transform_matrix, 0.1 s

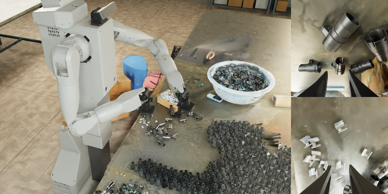R 359 76 32, 9 14 -99, 99 7 10, 30. L 590 218 47, 15 39 -91, -94 34 0, 35. Camera 899 -1446 1310, -29 77 -56, 94 35 0
right matrix: -0.084 0.992 0.094 0.359 0.987 0.070 0.142 0.076 0.134 0.105 -0.985 0.032; gripper: 0.030
left matrix: -0.310 -0.939 0.148 0.590 -0.853 0.343 0.394 0.218 -0.420 -0.004 -0.907 0.047; gripper: 0.035

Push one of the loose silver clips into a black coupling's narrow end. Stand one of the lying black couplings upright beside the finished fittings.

right matrix: -0.089 0.991 0.096 0.358 0.986 0.074 0.147 0.078 0.139 0.108 -0.984 0.034; gripper: 0.026
left matrix: -0.320 -0.937 0.139 0.586 -0.847 0.349 0.402 0.217 -0.425 0.011 -0.905 0.043; gripper: 0.031
